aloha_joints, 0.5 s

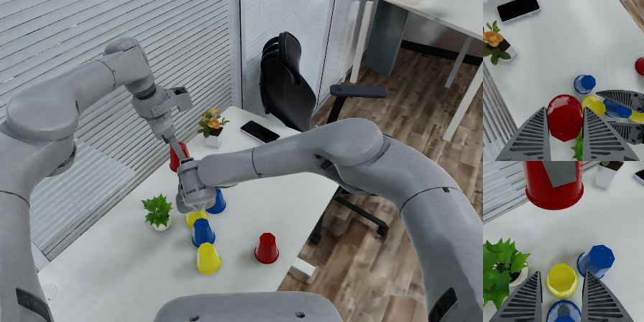R joints 17 -2 -117 -79 142 -9 -51, 578 144 80, 48 14 -87, 29 -96 0, 72. L joints -28 22 113 -44 -45 40 -66, 673 179 209, 10 -20 -98, -91 -42 -1, 59. Camera -56 3 899, 71 -1 -71, -2 -100 -2
[-0.484, 0.376, 1.981, -0.776, -0.784, 0.695, -1.155, 0.49, 0.296, -0.037, -2.043, -1.370, 2.477, -0.159, -0.897, 0.60]

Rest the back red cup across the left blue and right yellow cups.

[-0.491, 0.404, 1.975, -0.833, -0.803, 0.717, -1.125, 0.47, 0.467, -0.245, -2.097, -1.725, 2.494, -0.112, -0.892, 0.60]
